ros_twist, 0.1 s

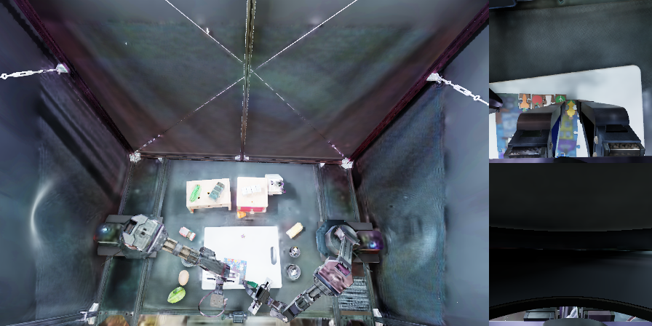R -189 -23 20, 53 78 -34, -83 56 -1, 0. L -181 73 32, -16 1 -99, 9 100 -1, 11. Camera -205 19 1252, 44 -2 -90, 2 -100 4

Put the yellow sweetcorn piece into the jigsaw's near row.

right_twist: {linear: {x: -0.004, y: 0.004, z: 0.000}, angular: {x: 0.00, y: 0.00, z: 0.00}}
right_gripper: {position: 0.000}
left_twist: {linear: {x: 0.000, y: 0.000, z: 0.000}, angular: {x: 0.00, y: 0.00, z: 0.00}}
left_gripper: {position: 0.006}
